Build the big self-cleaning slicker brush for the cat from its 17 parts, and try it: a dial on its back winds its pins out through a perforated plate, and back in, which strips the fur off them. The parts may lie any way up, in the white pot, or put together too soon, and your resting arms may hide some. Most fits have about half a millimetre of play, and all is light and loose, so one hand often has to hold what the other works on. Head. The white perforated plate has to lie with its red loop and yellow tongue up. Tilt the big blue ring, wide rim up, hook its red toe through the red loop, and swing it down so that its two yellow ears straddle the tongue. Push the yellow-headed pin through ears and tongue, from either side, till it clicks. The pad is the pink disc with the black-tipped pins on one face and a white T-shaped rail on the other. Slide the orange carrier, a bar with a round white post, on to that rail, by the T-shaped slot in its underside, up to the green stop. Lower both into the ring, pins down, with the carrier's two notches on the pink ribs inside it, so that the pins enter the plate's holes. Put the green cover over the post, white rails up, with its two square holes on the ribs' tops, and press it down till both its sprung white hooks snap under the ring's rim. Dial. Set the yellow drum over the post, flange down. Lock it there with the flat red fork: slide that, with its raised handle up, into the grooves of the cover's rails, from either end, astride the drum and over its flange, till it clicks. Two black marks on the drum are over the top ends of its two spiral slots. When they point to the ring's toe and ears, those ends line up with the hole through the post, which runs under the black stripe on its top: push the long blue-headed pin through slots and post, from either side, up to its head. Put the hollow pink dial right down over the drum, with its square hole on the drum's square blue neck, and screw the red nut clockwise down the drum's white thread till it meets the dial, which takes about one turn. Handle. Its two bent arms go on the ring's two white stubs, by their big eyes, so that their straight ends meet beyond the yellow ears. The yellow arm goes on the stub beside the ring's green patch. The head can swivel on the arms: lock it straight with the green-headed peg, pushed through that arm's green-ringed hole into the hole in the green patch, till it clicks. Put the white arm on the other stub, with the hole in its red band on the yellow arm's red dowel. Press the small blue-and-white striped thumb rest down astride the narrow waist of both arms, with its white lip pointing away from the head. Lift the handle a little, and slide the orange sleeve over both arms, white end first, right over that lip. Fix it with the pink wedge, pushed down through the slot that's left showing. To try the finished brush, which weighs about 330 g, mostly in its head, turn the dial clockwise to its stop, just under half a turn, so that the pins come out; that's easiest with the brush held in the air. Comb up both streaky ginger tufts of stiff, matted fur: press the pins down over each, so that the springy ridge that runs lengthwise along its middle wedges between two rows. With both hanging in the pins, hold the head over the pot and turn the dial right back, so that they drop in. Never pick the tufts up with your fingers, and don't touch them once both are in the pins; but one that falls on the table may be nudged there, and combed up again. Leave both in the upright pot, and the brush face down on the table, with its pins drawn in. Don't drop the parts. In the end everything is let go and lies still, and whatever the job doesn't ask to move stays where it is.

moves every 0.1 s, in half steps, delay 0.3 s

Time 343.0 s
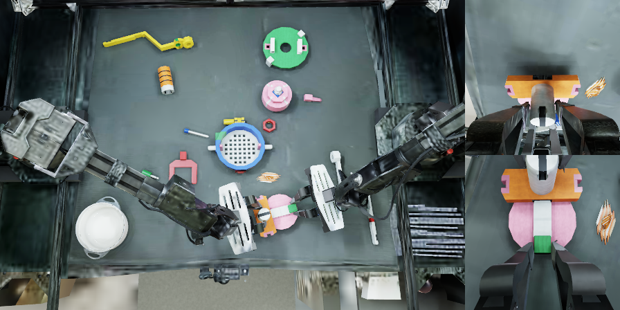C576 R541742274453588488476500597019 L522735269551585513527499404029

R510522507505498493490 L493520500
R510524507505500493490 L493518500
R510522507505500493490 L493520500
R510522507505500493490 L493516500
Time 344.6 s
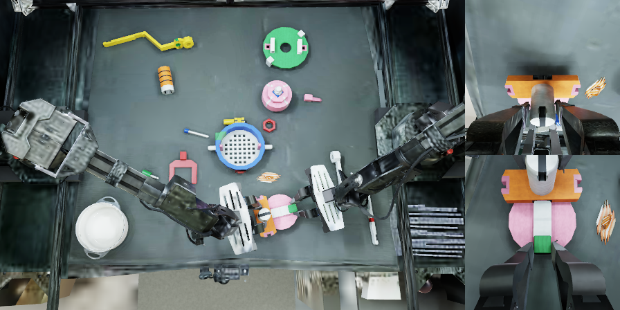C576 R541742274453588488476500597019 L522735269550586513527499404029

R510522507505500493490 L513508506
R510522507505500493490 L510508507
R510522507505500493490 L510508507
R508520506503500495490 L508508506
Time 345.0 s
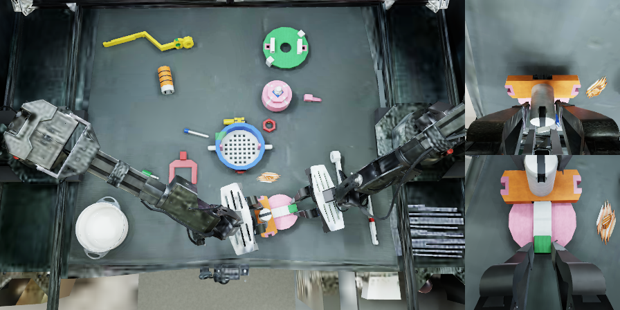C576 R541742274453588488476500597019 L523735269549586513527500404029

R509522504503498495490 L508508506
R508520506503498495490 L510508507
R507522507505498493490 L507508507
R507522507505500493490 L507510507
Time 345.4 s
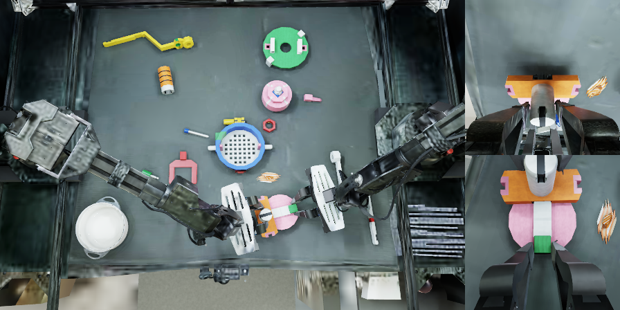C576 R542742274453588488476500597019 L523735269549586513527500404029

R507522507503500495490 L507510507
R510522507503500495490 L507510507
R507520507503500495490 L509506508
R508522506505500493490 L507508507
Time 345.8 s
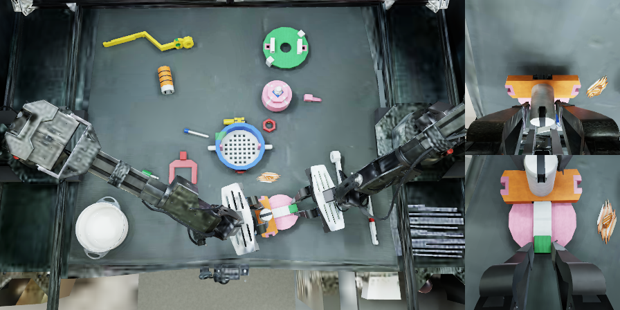C576 R542742274454588488475500597019 L523735269549586513527500404029

R508520506505500493490 L505510506
R507522507505500493490 L507508507
R508522506503500495490 L507508507
R508520506503500495490 L508506506
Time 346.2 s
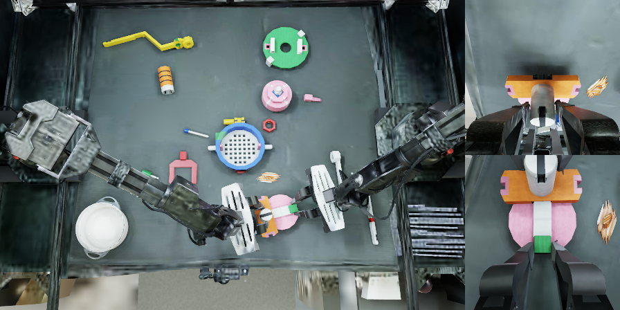C576 R542742274454588488476500597019 L523735269549586513527499404029

R507522507503500495490 L507508507
R507522507505500493490 L507508507
R509520508505500493490 L507508507
R507520507503500495490 L507506507
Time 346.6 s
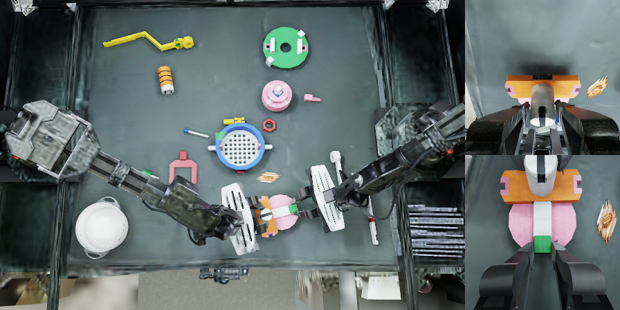C576 R542742273453588488476500597019 L523735269549586513527499404029

R507522507503500495490 L507504507
R507520507503498495490 L507502507
R507520507503500495490 L506500509
R507520507505500493490 L506500509
